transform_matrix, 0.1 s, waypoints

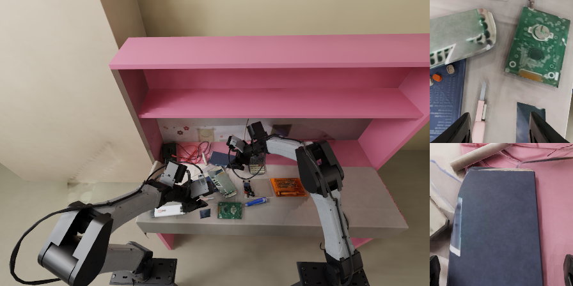R 464 5 29, 16 70 -70, 98 -22 0, 94. L 235 123 67, 22 -61 -76, -96 -29 -5, 46. Camera -118 50 801, 66 4 -75, 3 -100 -2
right matrix: 0.151 0.975 0.161 0.464 0.679 -0.221 0.700 0.005 0.719 0.004 -0.695 0.029; gripper: 0.094
left matrix: 0.189 -0.957 0.222 0.235 -0.738 -0.288 -0.611 0.123 0.648 -0.048 -0.760 0.067; gripper: 0.046

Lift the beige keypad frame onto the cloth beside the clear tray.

right matrix: 0.167 0.975 0.148 0.457 0.687 -0.223 0.691 0.003 0.707 -0.014 -0.707 0.012; gripper: 0.093
left matrix: 0.257 -0.932 0.258 0.343 -0.648 -0.364 -0.669 0.144 0.717 0.005 -0.697 0.063; gripper: 0.033
